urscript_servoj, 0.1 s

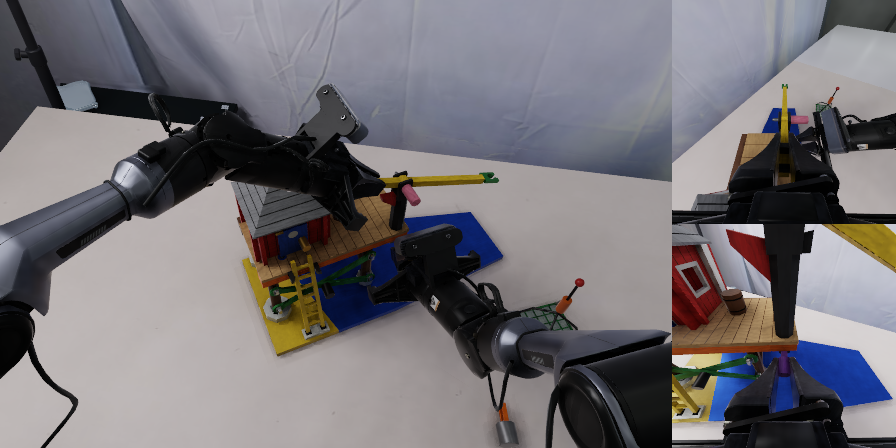R joints 24 113 -45 -12 -36 7, 429 -83 99, 77 46 -44, 51 -86 0, 13. L joints -26 110 -89 -49 36 61, 429 -27 246, 43 -69 -58, -85 -53 -1, 9. Camera -16 -55 734, 60 10 -79, 16 -99 0
servoj([0.4203, 1.9795, -0.7939, -0.2111, -0.6295, 0.1226]) # right
rq_move(222) # right
servoj([-0.4597, 1.9135, -1.5572, -0.8510, 0.6249, 1.0707]) # left
rq_move(231) # left

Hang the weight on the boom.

rq_move(255) # right
servoj([-0.4799, 1.9389, -1.6392, -0.7121, 0.6832, 0.9195]) # left
rq_move(255) # left
